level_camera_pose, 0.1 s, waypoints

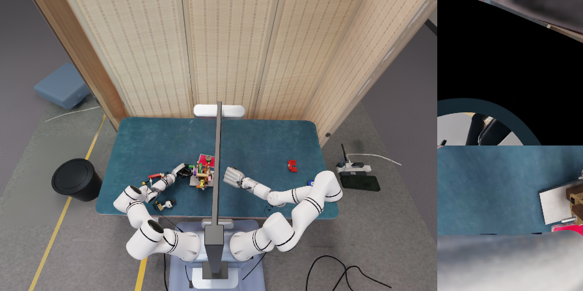R 89 1105 502, 3 99 16, -94 -3 35, 29, tips -25 95 122, -43 118 146, -35 73 84, -48 74 69, -61 80 56. L -131 1217 594, 97 -26 3, 6 33 94, 0, tips 21 96 103, 51 106 132, 44 73 82, 57 75 69, 70 80 55. Camera 1303, 1 84 54, 100 -1 0
R522776376503599516406497535029t500500500i500500500m500500500r500500500l500500500 L467804398597474503506533594000t500500500i500500500m500500500r500500500l500500500

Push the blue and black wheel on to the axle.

R529778377504599516407498536035t500501499 L467804398597474503505533594000t500500501i500498499
